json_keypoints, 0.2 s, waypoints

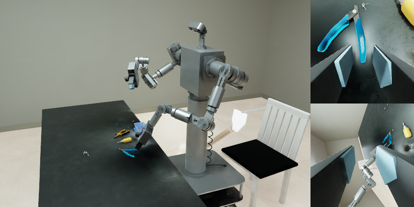R 493 -5 346, 39 83 -39, -25 -31 -92, 33. L 524 227 30, 45 -21 -87, -43 -90 0, 31. Camera 943 1679 854, -32 -88 -34, -94 34 0
{"right": {"points": [446.7, -105.0, 393.3, 500.1, 3.3, 370.6, 486.8, -13.4, 321.9]}, "left": {"points": [470.5, 252.5, 134.3, 513.5, 203.9, 30.1, 535.4, 250.0, 30.2]}}

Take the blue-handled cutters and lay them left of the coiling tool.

{"right": {"points": [445.5, -103.1, 391.9, 498.5, 5.5, 368.9, 485.0, -11.6, 319.7]}, "left": {"points": [457.6, 258.6, 168.3, 500.9, 209.6, 64.5, 522.7, 255.7, 64.3]}}
